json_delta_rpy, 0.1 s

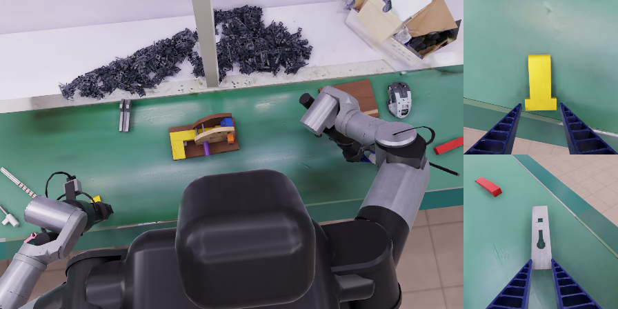R 250 -466 35, -41 -68 -61, -86 52 0, 30. L 162 382 23, 9 2 -100, 29 -96 1, 57. Camera 82 -11 1159, 20 -2 -98, -11 -99 0

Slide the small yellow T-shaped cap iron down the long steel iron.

{"right": {"grip": 0.00}, "left": {"rotation": {"roll": 0.0, "pitch": 0.1, "yaw": 0.4}, "grip": 0.17}}
